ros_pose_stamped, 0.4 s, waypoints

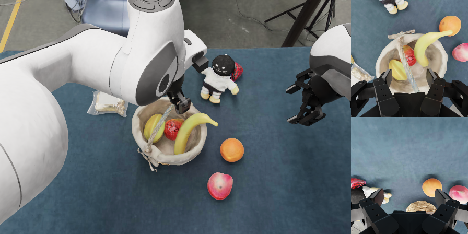R 444 -334 203, 4 34 -94, -99 12 0, 85. L 436 -7 253, 1 -7 -100, -81 -58 3, 59. Camera 118 -26 857, 41 2 -91, 1 -100 -1
right_pose: {position: {x: 0.4438, y: -0.3345, z: 0.2029}, orientation: {x: -0.652, y: 0.737, z: 0.116, w: 0.131}}
right_gripper: {position: 0.0850}
left_pose: {position: {x: 0.4361, y: -0.0075, z: 0.2531}, orientation: {x: 0.889, y: -0.457, z: 0.019, w: 0.027}}
left_gripper: {position: 0.0594}

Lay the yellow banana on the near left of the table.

right_pose: {position: {x: 0.4438, y: -0.3345, z: 0.2028}, orientation: {x: -0.653, y: 0.737, z: 0.116, w: 0.131}}
left_pose: {position: {x: 0.4319, y: -0.0785, z: 0.2236}, orientation: {x: 0.699, y: -0.706, z: 0.070, w: 0.091}}
left_gripper: {position: 0.0596}
